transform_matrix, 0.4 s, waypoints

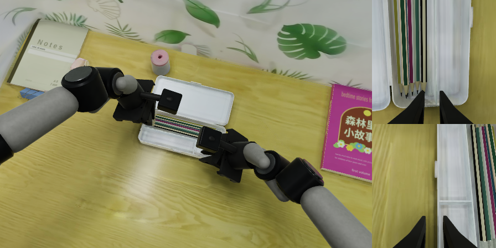R 421 -36 44, 3 70 -71, 100 -5 -1, 16. L 479 109 61, -11 -31 -94, -99 7 9, 14. Camera 209 -34 804, 35 7 -94, 20 -98 0
right matrix: 0.042 0.999 0.033 0.421 0.710 -0.053 0.702 -0.036 0.703 -0.007 -0.711 0.044; gripper: 0.016
left matrix: -0.043 -0.994 -0.105 0.479 -0.947 0.074 -0.314 0.109 0.320 0.086 -0.944 0.061; gripper: 0.014

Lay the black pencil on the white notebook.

right matrix: 0.046 0.998 0.042 0.423 0.705 -0.062 0.707 -0.032 0.708 -0.002 -0.706 0.041; gripper: 0.017
left matrix: -0.055 -0.993 -0.102 0.483 -0.949 0.084 -0.305 0.090 0.312 0.080 -0.947 0.038; gripper: 0.015
